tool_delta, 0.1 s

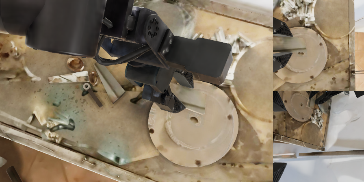R 178 545 -25, 6 60 80, 100 1 -8, 103. L 7 641 184, 30 95 -11, -40 2 -92, 36. Camera 707, -11 95 29, 99 12 0

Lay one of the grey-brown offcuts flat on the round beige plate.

L529494510495499512486
